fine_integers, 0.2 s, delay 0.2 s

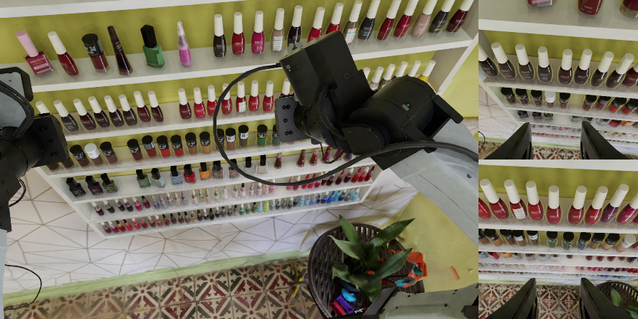R 329 -111 288, 76 2 -65, 4 -100 3, 31. L 336 303 302, 83 10 -55, 12 -99 0, 35. Camera -28 40 677, 57 -9 -82, -15 -99 0
32871,-11066,28804,28466,766,13132,3145,33564,30270,30164,-27104,-1619,-14670,3482

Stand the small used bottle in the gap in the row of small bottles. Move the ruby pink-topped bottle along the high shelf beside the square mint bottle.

35312,-5292,31769,27071,-144,15708,3108,35045,30238,32390,-25275,-2279,-16899,3354
